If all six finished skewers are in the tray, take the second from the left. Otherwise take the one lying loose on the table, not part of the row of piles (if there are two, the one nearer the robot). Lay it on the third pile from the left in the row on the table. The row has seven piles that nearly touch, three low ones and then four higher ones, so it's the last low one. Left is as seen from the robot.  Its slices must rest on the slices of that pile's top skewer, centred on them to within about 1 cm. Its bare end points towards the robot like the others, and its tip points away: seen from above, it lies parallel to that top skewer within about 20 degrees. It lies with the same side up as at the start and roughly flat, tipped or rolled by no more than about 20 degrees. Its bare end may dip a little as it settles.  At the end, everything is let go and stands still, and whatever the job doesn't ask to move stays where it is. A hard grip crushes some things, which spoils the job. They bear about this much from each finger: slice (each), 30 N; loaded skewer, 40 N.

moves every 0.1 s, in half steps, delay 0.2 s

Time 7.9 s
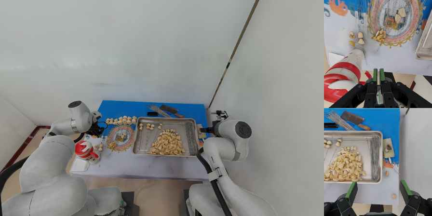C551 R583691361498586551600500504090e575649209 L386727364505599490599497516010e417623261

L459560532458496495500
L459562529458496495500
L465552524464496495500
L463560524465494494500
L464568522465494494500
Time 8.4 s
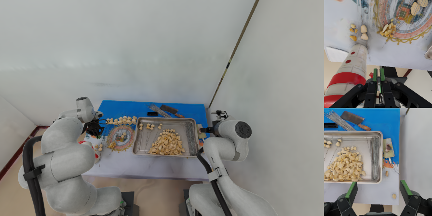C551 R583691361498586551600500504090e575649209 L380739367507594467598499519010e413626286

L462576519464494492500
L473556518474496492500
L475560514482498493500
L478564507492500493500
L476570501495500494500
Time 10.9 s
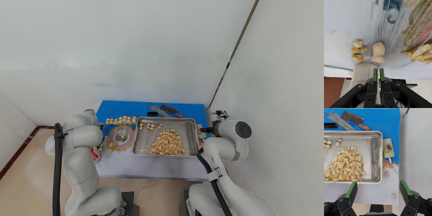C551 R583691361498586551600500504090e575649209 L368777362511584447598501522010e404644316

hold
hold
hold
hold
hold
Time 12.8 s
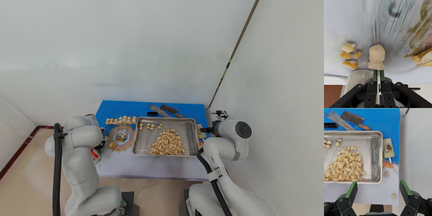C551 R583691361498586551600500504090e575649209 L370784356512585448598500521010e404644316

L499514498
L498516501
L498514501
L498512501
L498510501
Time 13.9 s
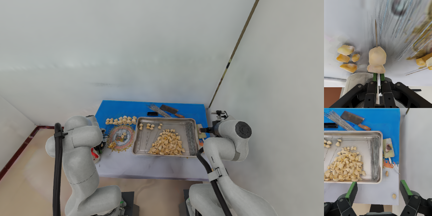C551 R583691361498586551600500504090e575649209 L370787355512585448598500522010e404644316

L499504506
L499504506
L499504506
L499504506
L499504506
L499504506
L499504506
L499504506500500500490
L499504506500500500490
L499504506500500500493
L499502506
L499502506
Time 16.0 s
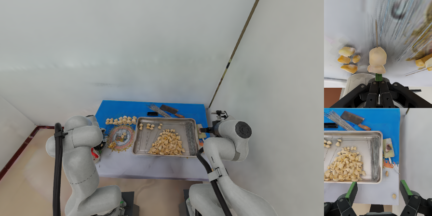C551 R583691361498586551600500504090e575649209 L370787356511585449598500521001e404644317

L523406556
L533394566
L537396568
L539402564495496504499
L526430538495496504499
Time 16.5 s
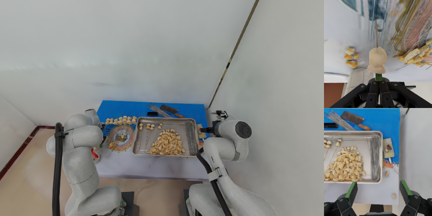C551 R583691361498586551600500504090e575649209 L373775369512586450598498520001e405644317

L517452515495496504499
L509470495492496503499
L505478486492494503499
L505482486492494503499
L503482488495494504499
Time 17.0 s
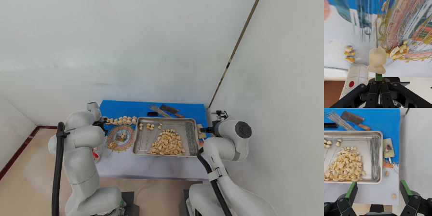C551 R583691361498586551600500504090e575649209 L376769375512586450598498519001e406644317

L503484490495496504499
L502486493
L501488494
L499492496
L498494497
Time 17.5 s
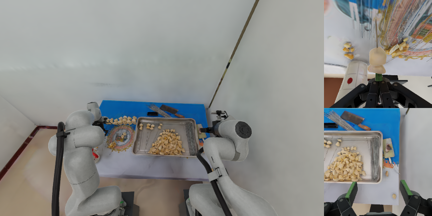C551 R583691361498586551600500504090e575649209 L377767374512584448598500522001e407644317

L496496495
L498500494
L499502496
L499502496
L499502496
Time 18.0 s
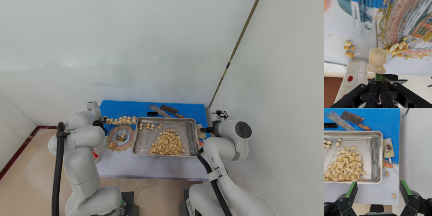C551 R583691361498586551600500504090e575649209 L376766374512585448597500522001e407643316

L499502496
L499502496
hold
hold
hold
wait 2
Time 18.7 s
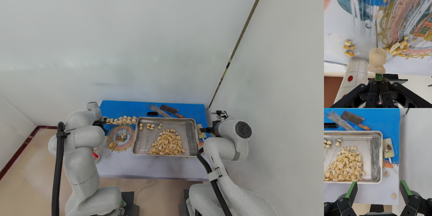C551 R583691361498586551600500504090e575649209 L377766373511584448598500522001e407644317

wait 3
L506500531503504500499
L512498559504506499499
L517496585506512501499
L520496605507514500499
L520502611504516499499
L513506589502514499499
L510510585499514498499
L511510590499516498499
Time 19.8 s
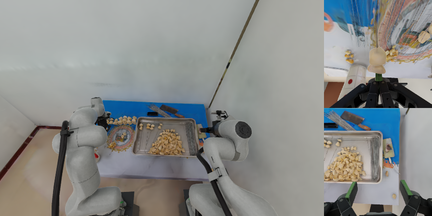C551 R583691361498586551600500504090e575649209 L381764386507588453599501515001e409646319

L513510599500518497499
L510510585498516497499
L511516587498514497499
L512522591498512497499
L514526600498512497499
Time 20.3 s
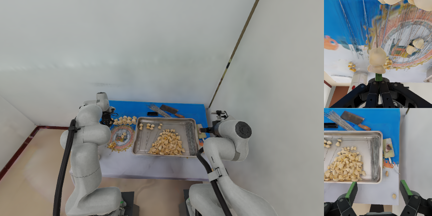C551 R583691361498586551600500504090e575649209 L384763402501590456600502506001e410654327

L512526584495510496499
L510540573495508496499
L508552562495506496499
L504556555495504496499
L505552546495502496499
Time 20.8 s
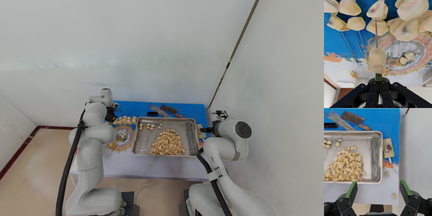C551 R583691361498586551600500504090e575649209 L387765415499590457600502502001e411664334

L505544536495502496499
L505540526496500495499
L505536516496500495499
L505534509495500494499
L504532505495500494499
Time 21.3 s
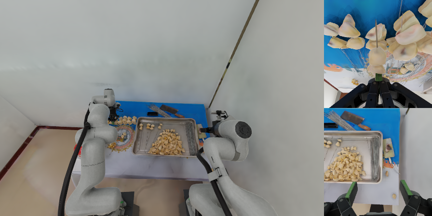C551 R583691361498586551600500504090e575649209 L387772421498590456600503501001e410675339

L505532504495500494499
L504530502495500494499
L504528502495500494499
L504528502495498494499
L504524502496498495499
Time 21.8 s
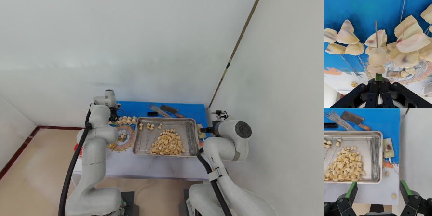C551 R583691361498586551600500504090e575649209 L387775422498590456600503501001e410678340

L506520501496498495499
L506516501498498494499
L504514502498498494499
L504514502498498494499
L504514502498498494499
L506514501498498494499
L506512501498498494499
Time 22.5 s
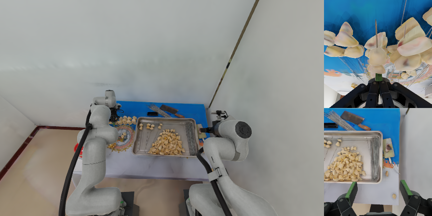C551 R583691361498586551600500504090e575649209 L387777422498590456600503501001e410679340

L506508501
L504502502
hold
hold
hold
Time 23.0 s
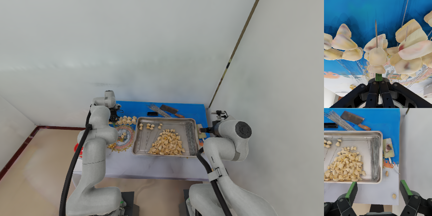C551 R583691361498586551600500504090e575649209 L387778422501589454600500502001e409682341

hold
hold
hold
hold
hold
hold
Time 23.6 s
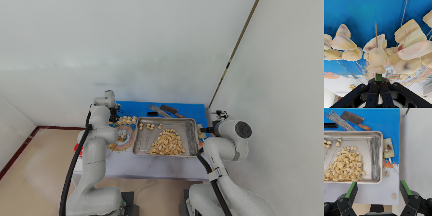C551 R583691361498586551600500504090e575649209 L387778422501589455600500502001e409682341

hold
hold
L500502500500502500516
L500502500500502500516
L500502500500500503514
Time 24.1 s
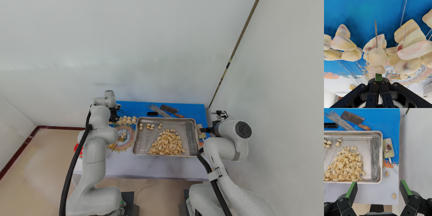C551 R583691361498586551600500504090e575649209 L388778422501589455600500501003e409682341

L496500501
L493496500
L493494500
L493494500
L492496499
L492496499
L496496498
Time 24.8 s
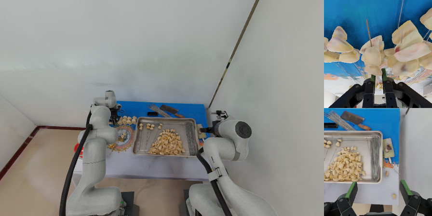C551 R583691361498586551600500504090e575649209 L388779422501589455600499501017e409682341

hold
L499478498
L500460497
L501424494511500501500
L500394487521500501500
L502376470533500500500
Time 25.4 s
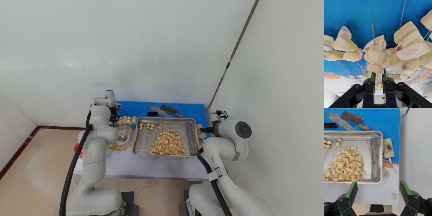C551 R583691361498586551600500504090e575649209 L387777423500590456600500501017e409680340

L505368448539500498500
L511380426534502499500
L517402401525502496500
L520454399512502496500
L517486421506504495500
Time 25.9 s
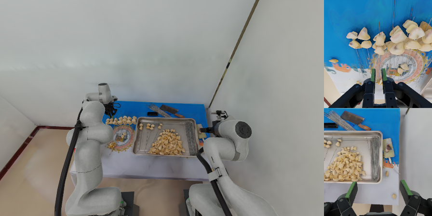C551 R583691361498586551600500504090e575649209 L385751426498598480600502502017e410656328

L514504446502504496500
L513510465
L510508477
L509504483
L507500487
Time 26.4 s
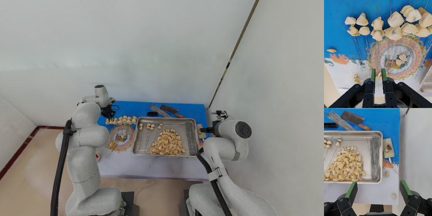C551 R583691361498586551600500504090e575649209 L387750418499598482600501503017e412645319

L505496491
L504496495
L504496499
hold
L502502503
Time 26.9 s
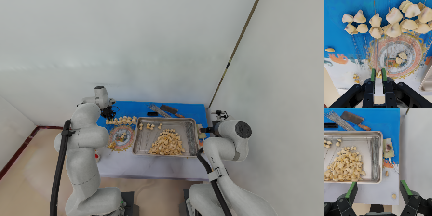C551 R583691361498586551600500504090e575649209 L388749416499598482600501501017e412643317

L501504504
L500504503
L500502503
L500502503
L500502503
L500502503
L500502503
L500502503
L500502503
L500502503
L500502503
L498502504
L498502504
L498500504
L498498504
L500498503
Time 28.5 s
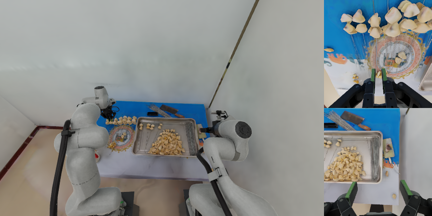C551 R583691361498586551600500504090e575649209 L388750416500598482600500501017e412643317

hold
hold
hold
hold
hold
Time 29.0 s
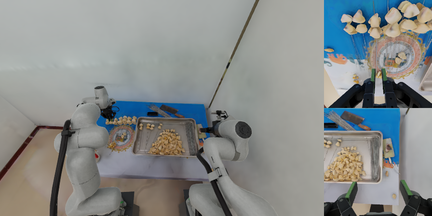C551 R583691361498586551600500504090e575649209 L388750416500598482600500501017e412643317

done
